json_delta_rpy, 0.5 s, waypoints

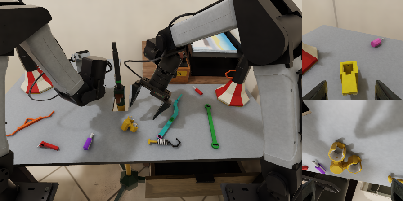R 257 -4 56, -34 46 -82, -36 -87 -34, 82. L 429 239 73, 83 51 -22, 52 -85 -3, 52. Camera -166 -14 465, 75 -2 -66, -1 -100 3

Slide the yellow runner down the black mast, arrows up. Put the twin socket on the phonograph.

{"right": {"position": {"x": -4.1, "y": -6.9, "z": -14.0}, "rotation": {"roll": 7.4, "pitch": -6.3, "yaw": 13.6}, "grip": 0.85}, "left": {"position": {"x": 14.8, "y": 9.7, "z": -42.3}, "rotation": {"roll": -0.2, "pitch": -2.7, "yaw": 4.4}, "grip": 0.54}}
